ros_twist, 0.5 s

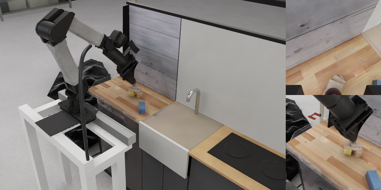R 288 -25 84, 60 -35 -72, -49 -87 1, 27. Camera -515 -940 714, 60 62 -50, 72 -69 0

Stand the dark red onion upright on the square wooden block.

twist: {linear: {x: 0.006, y: -0.003, z: -0.007}, angular: {x: 0.00, y: 0.00, z: 0.00}}
gripper: {position: 0.000}
